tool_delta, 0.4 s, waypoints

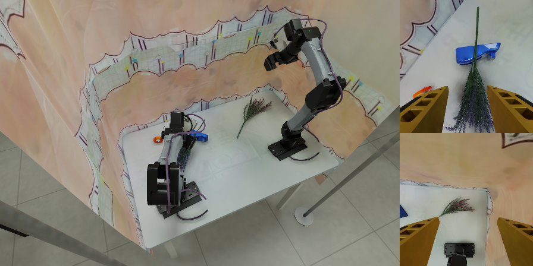R 369 673 930, -21 87 44, 89 -2 45, 93. L -72 881 637, 15 83 54, 88 14 -46, 59. Camera 983, 0 80 60, 100 0 0

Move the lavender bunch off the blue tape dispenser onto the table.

L503506509495498502499
